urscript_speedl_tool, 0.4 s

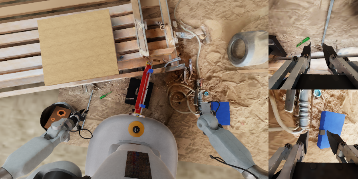R 504 1102 -56, 42 89 17, 89 -44 10, 40. L -328 1100 -51, 22 90 37, -96 14 23, 25. Camera 1233, 0 100 8, 100 0 0

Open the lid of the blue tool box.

speedl(in_tool([-0.047, 0.026, 0.075, -0.19, -0.21, 0.13]), a=5) # right
rq_move(142) # right
speedl(in_tool([0.054, 0.050, 0.070, -0.29, 0.04, 0.16]), a=5) # left
rq_move(182) # left
